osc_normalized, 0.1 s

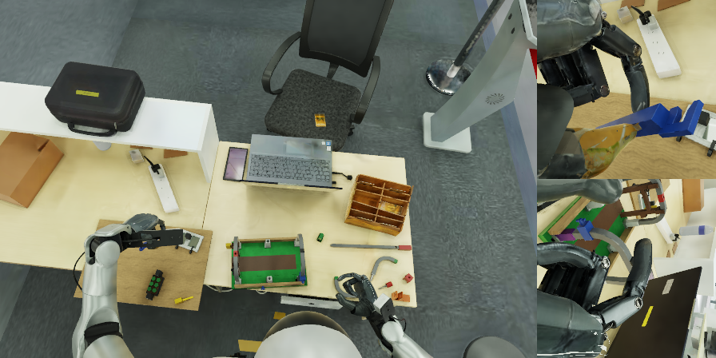R 283 -167 242, 5 98 17, 97 -9 23, 33, tips 27 107 127, 18 146 136, 2 107 74, -19 110 78, -39 109 74. L 402 372 245, -24 -25 -94, -96 -7 27, 12, tips 56 -119 109, 56 -139 127, 28 -105 68, 7 -114 72, -12 -119 68. Camera 74 43 1320, 46 1 -89, 5 -100 1

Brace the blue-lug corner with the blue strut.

[0.027, 0.029, 0.016, 0.069, 0.010, -0.042, 0.36, 0.000, 0.000, 0.000, 0.000, 0.000, 0.000, 0.000, 0.000, 0.000, 0.000, 0.000, 0.000, 0.000, 0.000, 0.000, -0.027, -0.050, 0.043, -0.076, 0.032, -0.003, 1.00, 0.000, 0.000, 0.000, 0.000, 0.000, 0.000, 0.000, 0.000, 0.000, 0.000, 0.000, 0.000, 0.000, 0.000, 0.000]
